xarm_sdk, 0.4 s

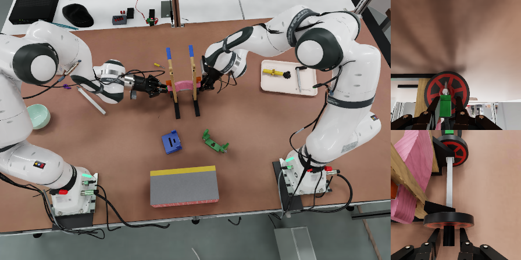R 456 -97 42, -1 52 -86, 100 6 2, 31. L 447 99 61, 6 -86 -51, 100 6 0, 25. Camera -264 -18 1050, 42 -2 -91, -8 -100 -1
right.set_servo_cartesian([456.2, -97.5, 41.8, 178.5, -31.1, 94.1])
right.set_gripper_position(298)
left.set_servo_cartesian([447.5, 98.7, 61.3, 179.5, 59.6, 93.3])
left.set_gripper_position(238)

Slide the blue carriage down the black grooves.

right.set_servo_cartesian([455.2, -105.4, 56.4, 178.5, -31.2, 94.1])
right.set_gripper_position(302)
left.set_servo_cartesian([443.1, 112.6, 70.0, 180.3, 59.4, 94.0])
